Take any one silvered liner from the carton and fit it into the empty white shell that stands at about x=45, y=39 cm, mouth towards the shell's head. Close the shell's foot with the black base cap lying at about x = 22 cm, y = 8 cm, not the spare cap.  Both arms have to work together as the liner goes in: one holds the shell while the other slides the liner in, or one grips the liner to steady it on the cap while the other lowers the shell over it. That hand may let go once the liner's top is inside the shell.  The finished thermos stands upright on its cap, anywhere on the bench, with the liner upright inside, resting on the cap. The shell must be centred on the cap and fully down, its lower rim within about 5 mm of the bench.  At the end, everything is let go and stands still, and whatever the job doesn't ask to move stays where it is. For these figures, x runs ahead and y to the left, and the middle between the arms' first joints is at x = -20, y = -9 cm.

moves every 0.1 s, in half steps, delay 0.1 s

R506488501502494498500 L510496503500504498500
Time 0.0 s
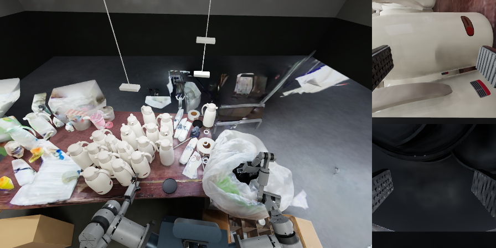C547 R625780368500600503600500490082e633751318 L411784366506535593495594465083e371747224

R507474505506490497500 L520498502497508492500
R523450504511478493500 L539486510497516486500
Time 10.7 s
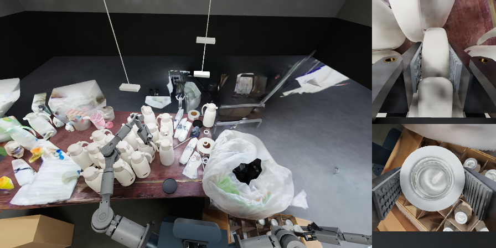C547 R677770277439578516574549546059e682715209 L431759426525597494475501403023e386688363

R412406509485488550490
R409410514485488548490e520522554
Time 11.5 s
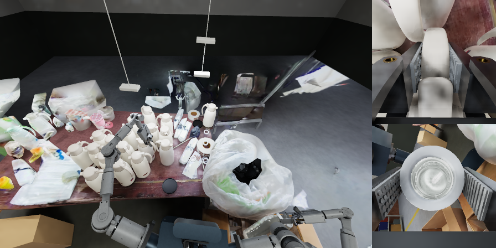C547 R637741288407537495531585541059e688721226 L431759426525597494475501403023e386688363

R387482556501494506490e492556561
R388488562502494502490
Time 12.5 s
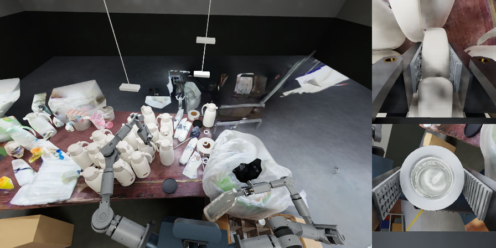C547 R576738323408536487527585545059e682737275 L431759426525597494475501403023e386688363

R386488564504494498490
R386490560503494494490
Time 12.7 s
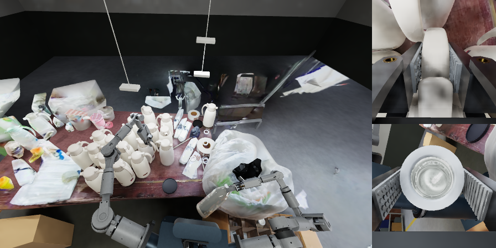C547 R564738330408537486527584546059e676739288 L431759426525597494475501403023e386688363

R383492556505496487490
R381494553504498481490e407484630
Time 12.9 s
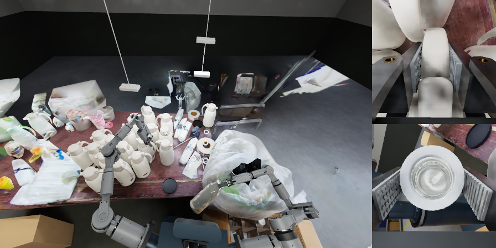C547 R555738334410540485529583547059e670739298 L431759426525597494475501403023e386688363

R378494549505498475490e392468636
R376496545505498471490
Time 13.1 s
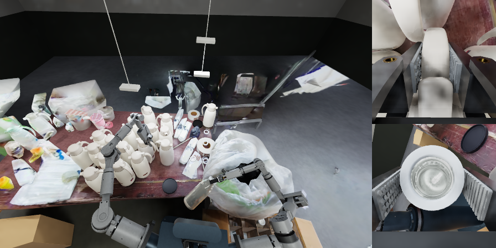C547 R540739342415550486538579548059e658735315 L431759426525597494475501403023e386688363

R376498541508500463490
R375502535510500457490
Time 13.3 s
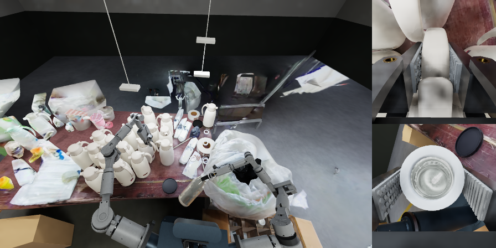C547 R528741347423562487550572549059e645728328 L431759426525597494475501403023e386688363

R375502533514502458490
R376508529516504460490e322416569
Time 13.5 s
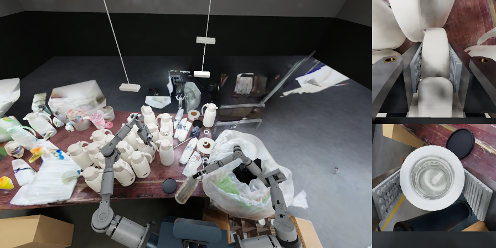C547 R518741350431572490558564550059e633721337 L431759426525597494475501403023e386688363

R382514526520506460490e319422541
R384518524522506462490
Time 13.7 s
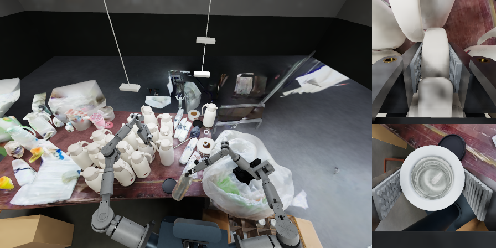C547 R507744354443582496569550552059e615712343 L431759426525597494475501403023e386688363

R390524522528508463490
R394528521532510464490
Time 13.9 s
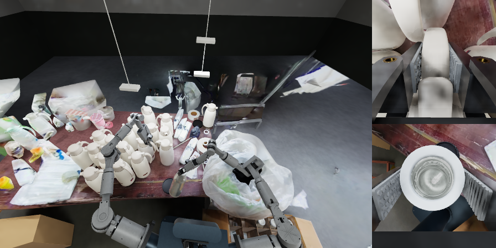C547 R495746357455589505577535554059e597704345 L431759426525597494475501403023e386688363

R405526514531508469490
R417526511529508471490
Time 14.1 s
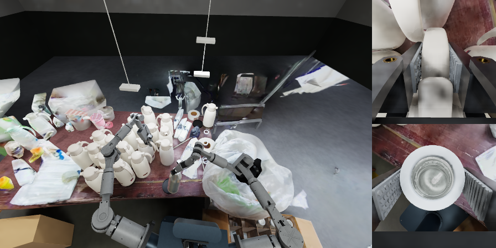C547 R485750360468593517582519554059e580697342 L431759426525597494475501403023e386688363

R442518506522504480490
R462510502513502489490
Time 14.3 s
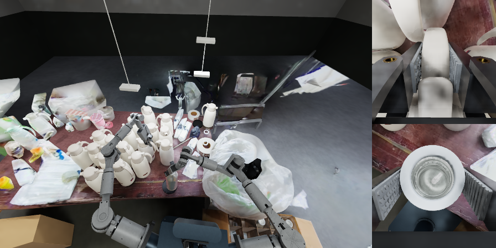C547 R476753361479593529585503553059e566692337 L431759426525597494475501403023e386688363

R482504500506502495490
R496500498
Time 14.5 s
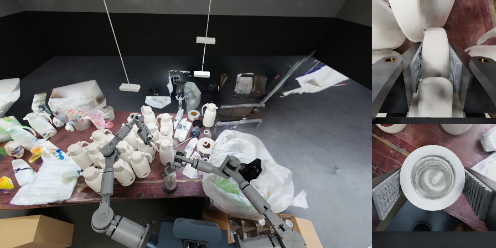C547 R474753361481593531586500552059e561691335 L431759426525597494475501403023e386688363

hold
hold
